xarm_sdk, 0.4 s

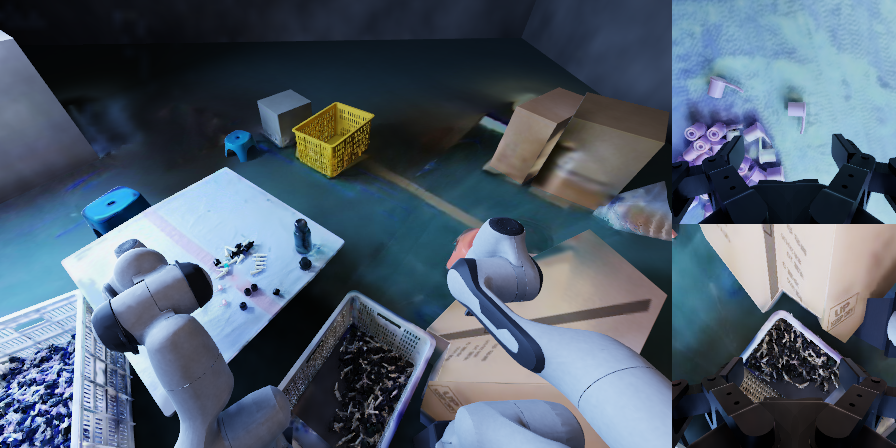R 326 -299 311, 0 -3 -100, -100 -5 0, 85. L 484 727 60, -2 -2 -100, -58 82 0, 77. Camera -89 80 1114, 67 -1 -74, -2 -100 -1
right.set_servo_cartesian([326.4, -298.8, 311.1, 179.8, -1.6, -87.3])
right.set_gripper_position(850)
left.set_servo_cartesian([484.1, 727.4, 59.9, -179.8, -1.8, -144.9])
left.set_gripper_position(775)

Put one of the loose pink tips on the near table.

left.set_servo_cartesian([472.1, 728.8, 64.3, -180.0, -0.2, -147.0])
